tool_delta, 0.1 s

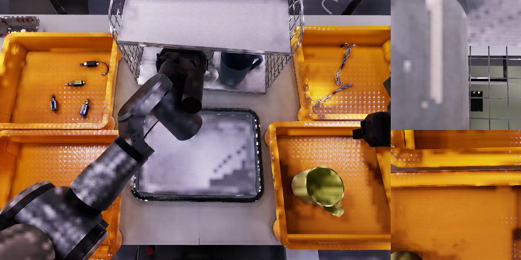R 378 446 121, -2 99 13, 100 2 -3, 45. L -27 492 365, 8 50 86, -100 2 8, 36. Camera 602, 0 96 28, 100 0 0

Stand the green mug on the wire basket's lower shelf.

L496495494500500500501
